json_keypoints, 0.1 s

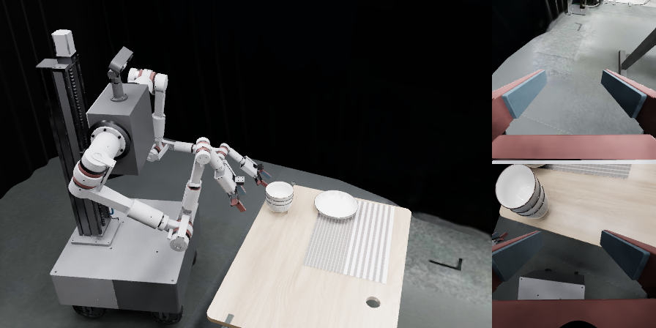R 568 -236 156, 42 15 -89, 7 -99 -13, 78. L 641 409 -222, 75 1 -66, 1 -100 -1, 78. Base. Camera 714 -1668 1318, -8 82 -56, 100 10 0
{"right": {"points": [517.0, -254.0, 263.5, 564.3, -187.4, 162.8, 571.6, -284.4, 149.9]}, "left": {"points": [551.5, 407.6, -142.9, 641.6, 359.8, -223.0, 641.1, 458.0, -221.9]}, "base": [0.0, 0.0, 0.000]}

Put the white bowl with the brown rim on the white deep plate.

{"right": {"points": [517.0, -254.1, 263.4, 564.3, -187.5, 162.7, 571.6, -284.5, 149.7]}, "left": {"points": [551.4, 407.7, -143.0, 641.5, 359.9, -223.0, 641.1, 458.1, -221.9]}, "base": [7.4, -4.3, 0.020]}
